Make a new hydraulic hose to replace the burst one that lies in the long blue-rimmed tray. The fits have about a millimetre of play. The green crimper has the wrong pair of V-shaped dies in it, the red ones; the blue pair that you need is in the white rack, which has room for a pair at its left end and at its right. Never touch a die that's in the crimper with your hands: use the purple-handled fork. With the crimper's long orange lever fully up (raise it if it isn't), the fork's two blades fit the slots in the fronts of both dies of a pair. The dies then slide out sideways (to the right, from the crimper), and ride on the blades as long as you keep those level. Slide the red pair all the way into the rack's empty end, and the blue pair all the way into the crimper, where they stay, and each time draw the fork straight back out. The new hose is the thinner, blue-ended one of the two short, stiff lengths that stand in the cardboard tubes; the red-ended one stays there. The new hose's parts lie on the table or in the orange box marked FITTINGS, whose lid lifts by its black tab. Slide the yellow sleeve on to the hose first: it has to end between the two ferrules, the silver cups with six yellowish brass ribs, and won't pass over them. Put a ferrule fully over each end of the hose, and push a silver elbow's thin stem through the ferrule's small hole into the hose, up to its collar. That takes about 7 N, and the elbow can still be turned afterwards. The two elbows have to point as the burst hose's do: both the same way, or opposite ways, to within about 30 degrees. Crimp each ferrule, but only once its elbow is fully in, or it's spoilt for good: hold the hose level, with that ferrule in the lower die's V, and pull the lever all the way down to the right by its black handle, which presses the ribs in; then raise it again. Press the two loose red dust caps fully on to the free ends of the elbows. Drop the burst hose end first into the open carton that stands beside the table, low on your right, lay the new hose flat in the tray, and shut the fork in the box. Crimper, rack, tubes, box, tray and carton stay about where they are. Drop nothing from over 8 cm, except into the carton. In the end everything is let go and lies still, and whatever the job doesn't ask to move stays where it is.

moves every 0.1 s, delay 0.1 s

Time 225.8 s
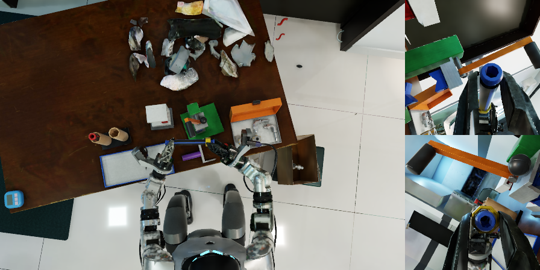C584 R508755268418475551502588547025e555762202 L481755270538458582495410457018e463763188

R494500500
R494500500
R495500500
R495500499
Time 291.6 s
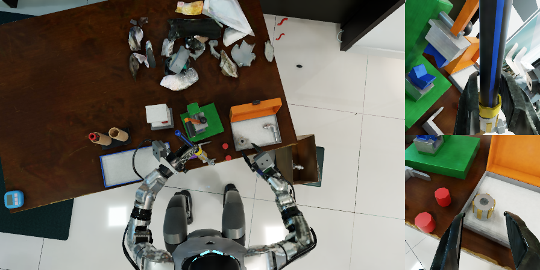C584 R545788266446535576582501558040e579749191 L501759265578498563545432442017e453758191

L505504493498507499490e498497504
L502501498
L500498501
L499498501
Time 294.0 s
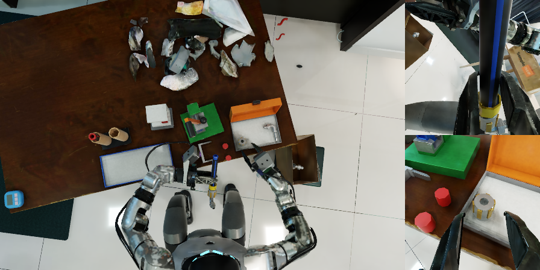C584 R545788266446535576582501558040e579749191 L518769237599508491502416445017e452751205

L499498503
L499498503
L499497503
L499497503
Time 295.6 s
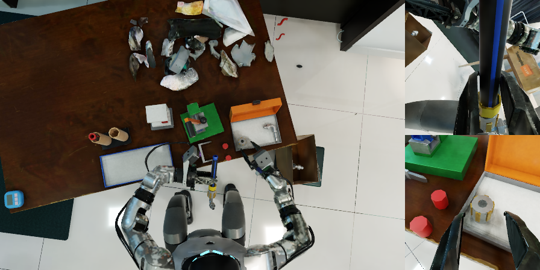C584 R544789267447535577583502556040e578751192 L518770237599508491502416446017e452751205

R496506505 L500497503
R496505505 L500497504
R496505504 L500498504
R497504504 L499498504
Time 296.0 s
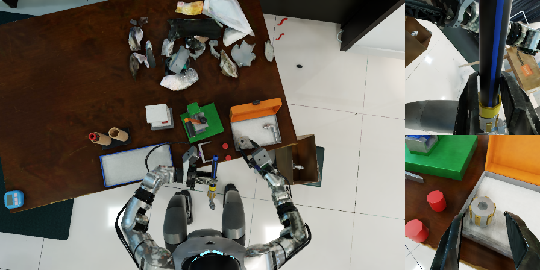C584 R543791269447535577583502556040e576752194 L518769237599508491502416446017e452751205

R497504504 L499497504
R497503504 L500497503
R496503503 L500497503
R497502503 L500497503
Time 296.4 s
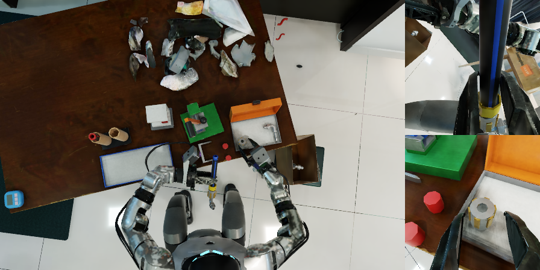C584 R543792270447535577583502556040e575753196 L518769237599508491502416446017e452751205

R496502503 L499498504
R496502503 L499498504
R496502503 L499498504
R497502503 L499497503
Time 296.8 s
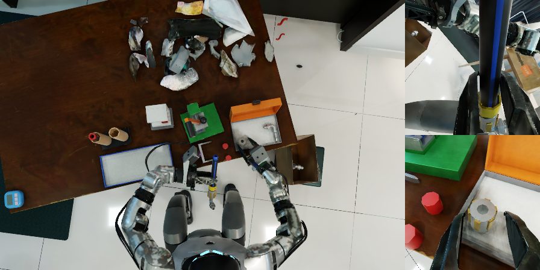C584 R542793271447535577583502556040e574754197 L518769237599508491502416446017e452751205

R497502503 L500497503
R496503502 L500497503
R496502502 L500498504
R496502503 L500497504
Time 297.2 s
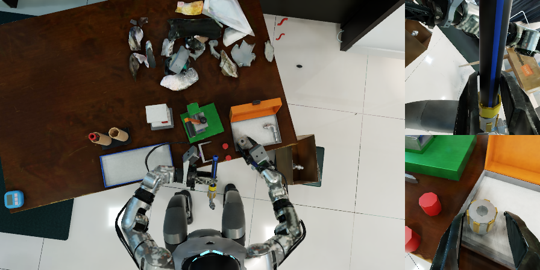C584 R542794272447535577583502556040e573754197 L518769237599508491502416446017e452751205

R496502503 L499498504
R496501502 L499497504
R497500501 L499497504
R497499501 L500497503
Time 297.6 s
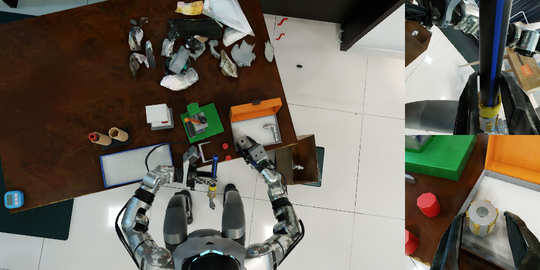C584 R541795273447535577583502556040e572755198 L518769237599508491502416446017e452751205

R497499501 L500497503
R497499501 L500497504
R497499501 L499498504
R498500500 L499498504
L499497504
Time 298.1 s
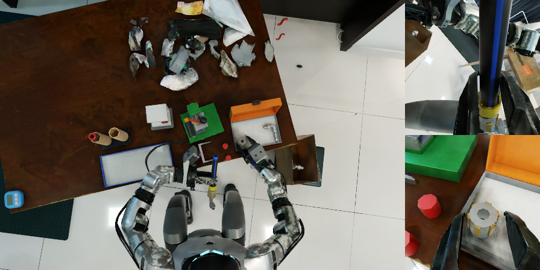C584 R541794273447535577583501556040e572755198 L518769237599508491502416446017e452751205

L500497503
L500497503
L500497504
L499498504
L499498504
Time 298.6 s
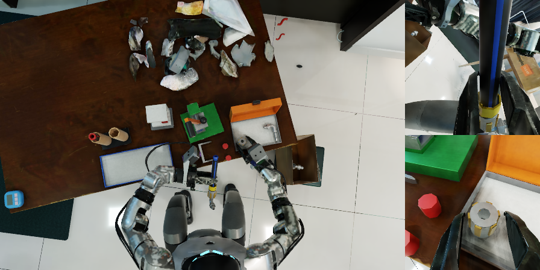C584 R541794273447535577582501557040e572755198 L518769237599508491502416446017e452751205

R499500500500500500494 L499497504
R499500500500500500494 L500497503
R500500500500500500487 L500497503
R500500500500500501487 L500497504
R500500500500500501487 L499498504
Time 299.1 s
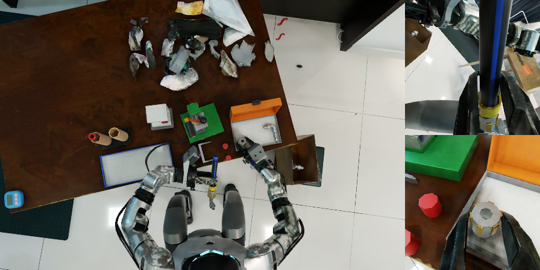C584 R541795273446535577582501557030e572755198 L518769237599508491502416446017e452751205

R500499501500500500494 L499498504
R500500501500500500494 L499497504
R500500500500500500494 L500497503
R501500500500501500504 L500497503
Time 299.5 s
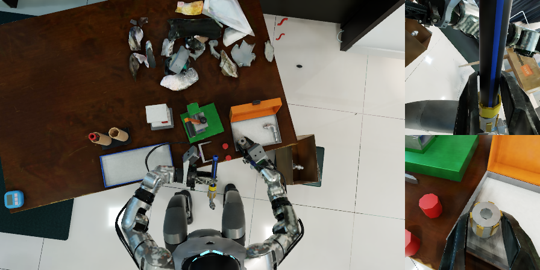C584 R540795273446534577582501557030e572755198 L518769237599508491502416446017e452751205

L499497504
L499497504
L499498504
L499498504
L499498504
L500497504
L500497504
L500497503
L500497503
R499499501499498500500e500499502 L500497503
R498496502497495500500e502496506 L500497503
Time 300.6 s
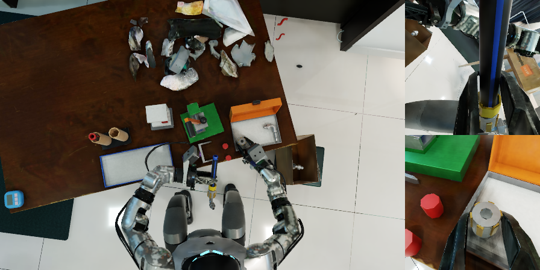C584 R540795273446535577582502557030e572754199 L518770237599508491502416446017e452751206

R496492504495490501500e504491512 L500497503
R495487504492486502500e505486517 L500497503
R493481503489484505500e506482520 L500498502
R495476499486483506500e507478520
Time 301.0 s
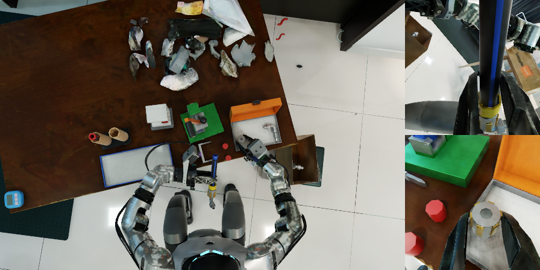C584 R539790274435540564572506569030e574750204 L518769238599507492502416446017e452751206

R496469496486482508500e506476520
R497463494486483510500e506475518
R498460492487485511500e505476515
R499460492489488511500e504479512
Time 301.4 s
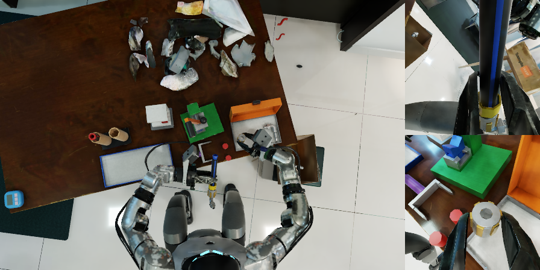C584 R538779273421542545556521580030e576743209 L518769238599507492502416446017e452751206

R499466492492490510500e503483508
R500475495495494508500e501489506
R501486499497498505500e500494503
R501493501499500503500
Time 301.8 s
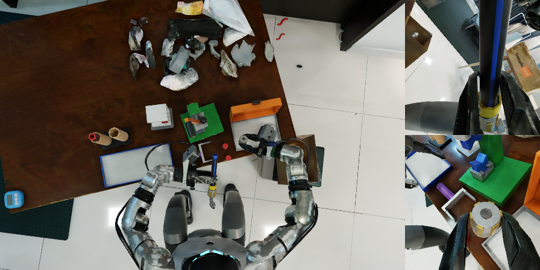C584 R538769270413538531544534583030e577737212 L518769238599507492502416446017e452751206

R501494503
R500494503
R500495503
R500495503
R500495503
R500495503
R500495503
R500495503
R500495503
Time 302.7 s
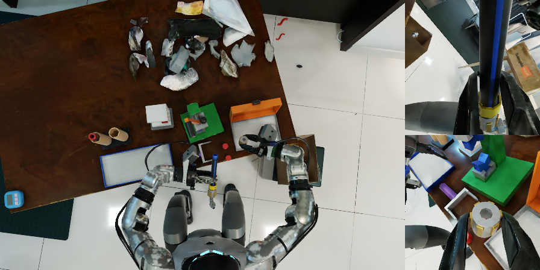C584 R538769270413538531544535583030e577737212 L518769238599507492502416446017e452751206

R501495503
R501496503
R501498502
hold
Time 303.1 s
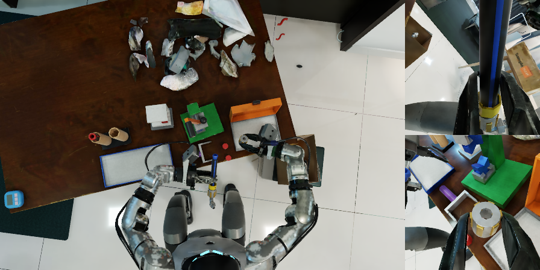C584 R538768270412537531544535583030e577737212 L518769238599507492502416446017e452751206

hold
hold
R498499500499500501500e499499502
R493498500495499502500e497498505
R487498499490497503500e493497510
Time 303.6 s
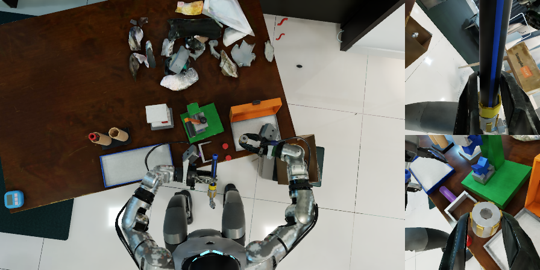C584 R537768270412536531544536582030e576736214 L518769238599507492502416446017e452751206

R481498497484496504500e489495515
R477498494479495504500e486493517
R473495491475494504500e484491519
R472491489474493503500e481488520
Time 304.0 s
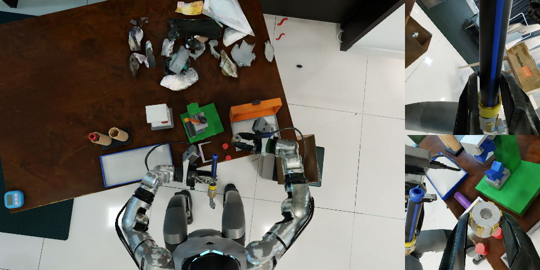C584 R529765270409536518536554576030e572734219 L518769238599507492502416446017e452751206

R473487488474493502500e481486519
R475486486474494501500e481485517
R478484487476495501500e482485515
R482485488479496500500e484486512
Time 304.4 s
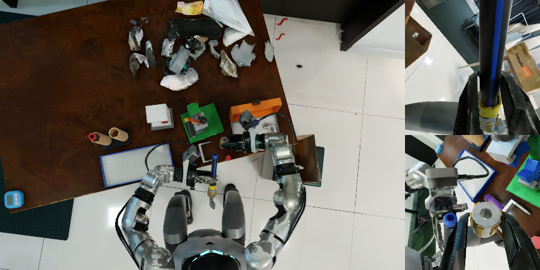C584 R519758266407536500529575560030e566729225 L518769238599507492502416446017e452751206

R486487490484497499500e487488509
R492492493489498499500e492492505
R496497496494499500500e496497502
R498500498
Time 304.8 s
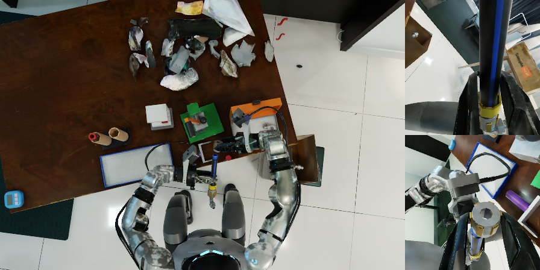C584 R515754264407536492527582550030e562726228 L518769238599507492502416446017e452751206

hold
hold
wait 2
R498500498
R497500498
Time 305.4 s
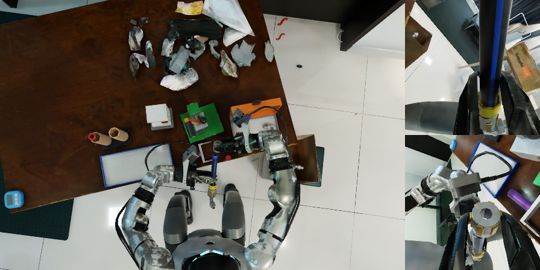C584 R515754263407536492528583549030e562726228 L518769238599507492502416446017e452751206

R497500497500500499500
R498500497
R498500497500499499500
R497499497
